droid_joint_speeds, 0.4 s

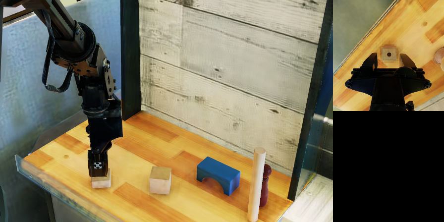R joints 33 30 16 2 43 75, 284 183 44, 0 -1 -100, 69 72 0, 43. Camera -85 -266 508, 63 54 -55, 65 -76 0

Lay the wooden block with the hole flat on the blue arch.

[0.01, 0.03, -0.01, -0.01, -0.05, -0.03, 0.21]
